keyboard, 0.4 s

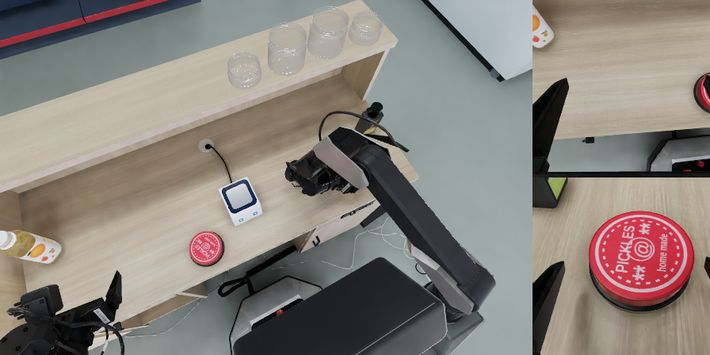R 271 799 394, 78 38 49, 52 2 -85, 105. L -345 587 31, -29 58 76, 93 -1 36, 106. Camera 846, 0 91 41, 100 0 0

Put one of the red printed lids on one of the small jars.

R> d20 f12 w12
